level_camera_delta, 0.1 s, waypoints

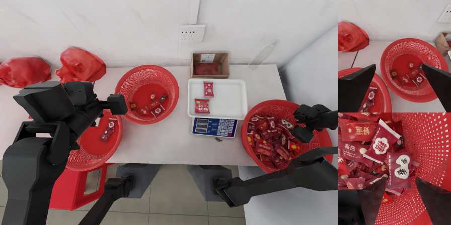R 580 578 93, 2 100 0, 74 -1 67, 54. L -240 364 172, 0 64 77, 100 -1 1, 86. Camera 660, -5 96 28, 100 5 0

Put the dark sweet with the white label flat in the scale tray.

R500522499499501501501 L500500500
